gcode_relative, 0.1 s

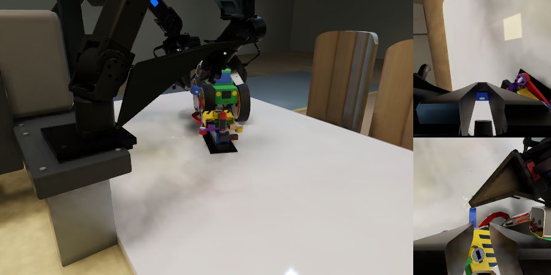R 365 -47 223, -8 72 -69, 66 56 50, 18. L 344 -6 190, -22 -80 -56, 10 55 -83, 13. Camera -146 -737 383, 56 74 -37, 79 -61 0

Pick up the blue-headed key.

T1 G91 G1 X0.3 Y-0.1 Z0.5 A0.0 B0.0 C0.0 S18.2
T2 G91 G1 X-1.4 Y1.0 Z-1.6 A-0.6 B-2.6 C-1.2 S0.0
